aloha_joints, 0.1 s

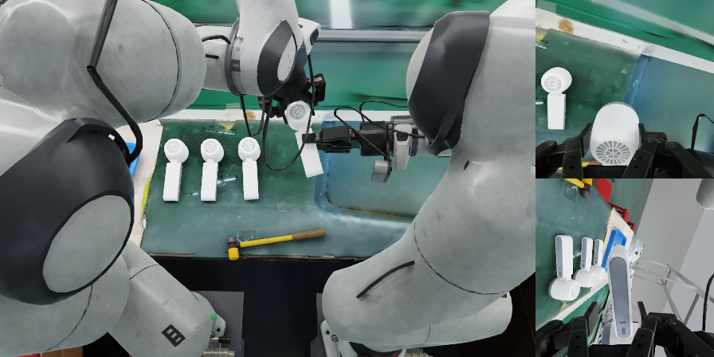R joints 3 8 -25 -149 71 89 92, 369 -72 201, 4 98 -17, -31 18 93, 53. L joints -37 -12 9 -143 -13 139 -30, 424 -51 229, 7 -24 -97, 21 -95 25, 59. Camera -99 -5 907, 47 3 -88, 2 -100 -2
[-0.643, -0.204, 0.165, -2.488, -0.235, 2.433, -0.531, 0.67, 0.061, 0.143, -0.434, -2.607, 1.237, 1.558, 1.609, 0.61]

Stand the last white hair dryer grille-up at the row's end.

[-0.644, -0.191, 0.163, -2.479, -0.232, 2.432, -0.534, 0.21, 0.022, 0.160, -0.473, -2.563, 1.162, 1.503, 1.598, 0.61]
